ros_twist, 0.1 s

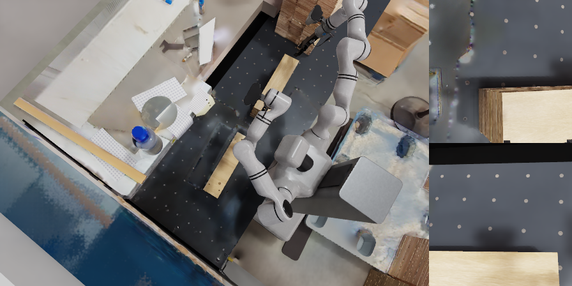R 287 -554 227, 31 22 -93, 15 -97 -18, 62. L 261 -198 231, 8 -35 -93, 6 -93 35, 62. Camera 210 329 1306, 14 -20 -97, -82 -57 0

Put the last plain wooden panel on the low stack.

finished: true
